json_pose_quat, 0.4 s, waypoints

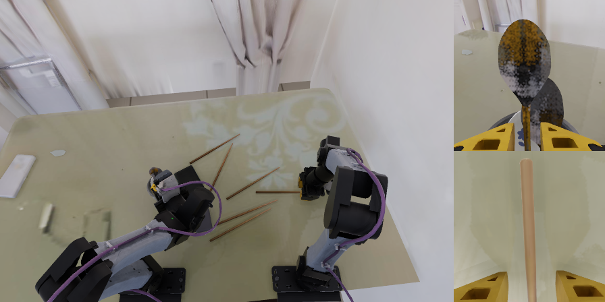R 275 -259 13, 0 25 -97, -100 3 1, 26. L 259 205 139, 78 60 -17, 60 -80 -7, 13. Camera -93 -16 915, 51 2 -86, -1 -100 -2
{"right": {"position": [0.275, -0.259, 0.013], "rotation": [0.087, -0.690, 0.713, 0.090], "gripper": 0.026}, "left": {"position": [0.259, 0.205, 0.139], "rotation": [0.231, -0.732, -0.221, -0.601], "gripper": 0.013}}

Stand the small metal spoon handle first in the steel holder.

{"right": {"position": [0.275, -0.259, 0.011], "rotation": [0.088, -0.694, 0.710, 0.087], "gripper": 0.000}, "left": {"position": [0.260, 0.206, 0.140], "rotation": [0.229, -0.732, -0.222, -0.602], "gripper": 0.028}}
